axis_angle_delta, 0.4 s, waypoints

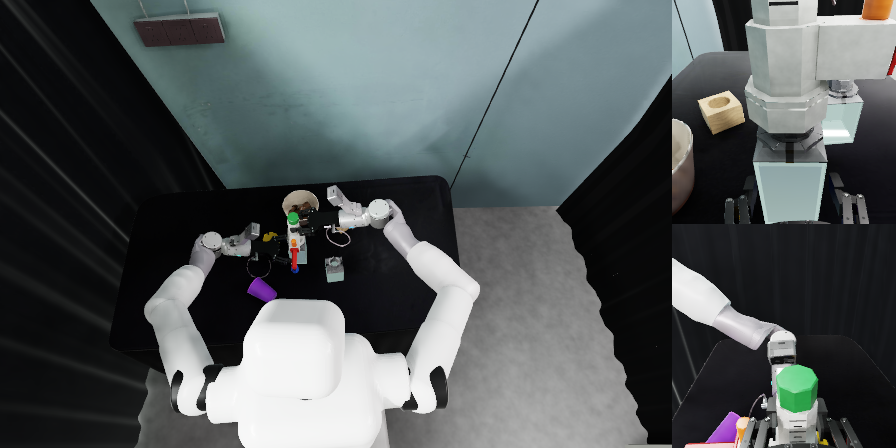R 492 66 244, -2 99 -16, 100 2 0, 35. L 487 96 64, 7 -95 -30, -100 -7 0, 71. Camera -96 -48 1296, 49 -1 -87, -1 -100 1

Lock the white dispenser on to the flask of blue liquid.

right position: -0.1 0.1 -1.9; rotation: -0.89 0.46 0.02 0.9; gripper: 0.0
left position: 0.0 0.0 0.1; rotation: -0.45 -0.72 -0.53 0.1; gripper: 7.2
